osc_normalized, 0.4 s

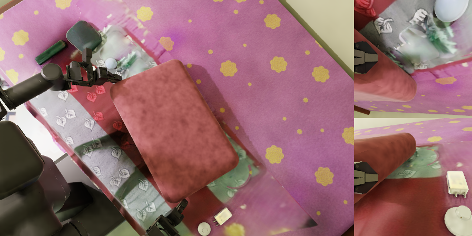R 299 -369 123, 72 15 -68, -68 -3 -73, 0. L 397 268 127, 65 -36 -67, 63 -23 74, 0. Camera 344 -256 1368, 12 16 -98, 80 -61 0

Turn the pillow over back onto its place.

[0.478, -0.054, -0.272, -0.088, 0.054, -0.110, 1.00, 0.527, -0.066, -0.273, 0.094, 0.042, 0.078, 1.00]
